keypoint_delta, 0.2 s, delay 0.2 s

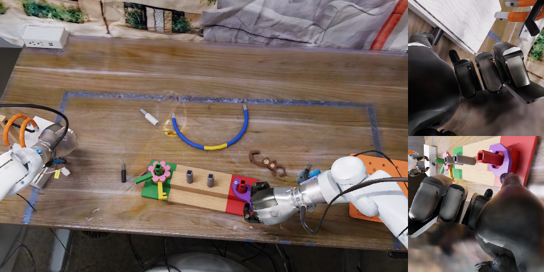R 135 1010 403, -31 78 55, 87 -1 50, 26, tips 0 -144 243, -1 -180 244, 9 -146 145, 33 -145 138, 48 -147 128. L -422 1040 556, -46 86 20, 38 0 92, 32, tips -38 148 232, -37 189 232, -13 155 133, 7 158 128, 24 168 121. Camera 1105, 0 86 52, 100 0 0

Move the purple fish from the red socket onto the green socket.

R500505502504501502496501497t500500500i500500500 L501500500502500504498500495i500500500m500500500
